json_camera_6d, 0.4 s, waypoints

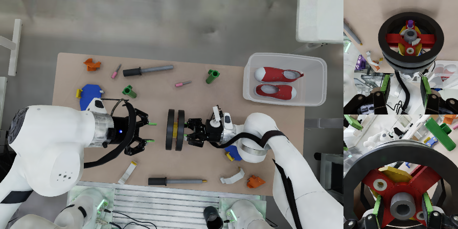R 32 65 717, -100 -8 0, 6 -67 74, 59. L -67 59 576, 63 9 77, 9 -100 5, 47. Camera 819, 0 -5 -100
{"right": {"position": [0.032, 0.065, 0.717], "rotation": [0.060, -0.734, -0.676, 0.059, -0.674, 0.737], "gripper": 0.059}, "left": {"position": [-0.067, 0.059, 0.576], "rotation": [-0.770, -0.038, 0.637, 0.087, -0.995, 0.046], "gripper": 0.047}}

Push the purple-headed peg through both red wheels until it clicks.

{"right": {"position": [0.031, 0.065, 0.728], "rotation": [0.063, -0.733, -0.678, 0.058, -0.675, 0.735], "gripper": 0.018}, "left": {"position": [-0.068, 0.059, 0.576], "rotation": [-0.770, -0.038, 0.637, 0.088, -0.995, 0.048], "gripper": 0.046}}
